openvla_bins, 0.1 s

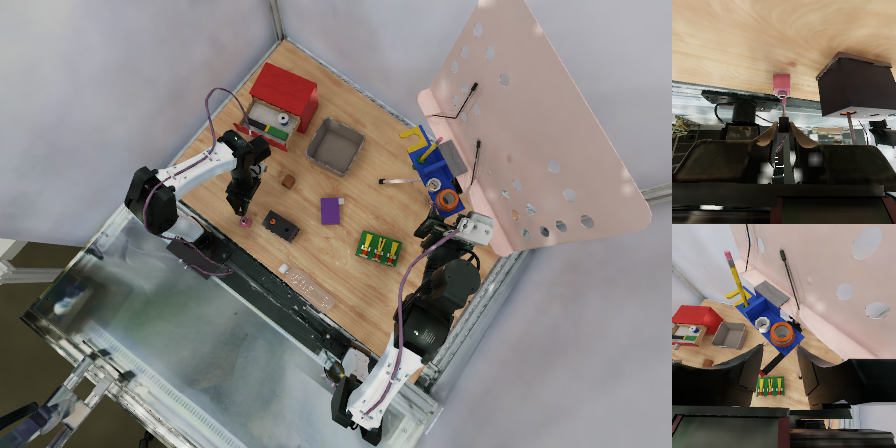R 232 -19 666, 32 -86 39, 94 34 -4, 53. L -296 -46 1001, -11 53 84, 95 30 -7, 15. Camera 1087, 1 -15 -99

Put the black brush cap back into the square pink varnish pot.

128 128 128 128 128 128 145 128 128 128 128 128 128 0
